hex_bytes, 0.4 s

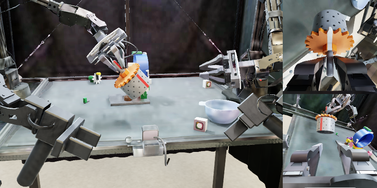R 200 187 835, -95 19 24, 15 -39 91, 31. L -70 183 861, 52 66 -54, 75 -66 -8, 13. Camera 369, 0 30 95, 100 0 0

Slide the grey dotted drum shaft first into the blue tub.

8AD7369998008008007F98838B07E57CC7E9ADDFFF
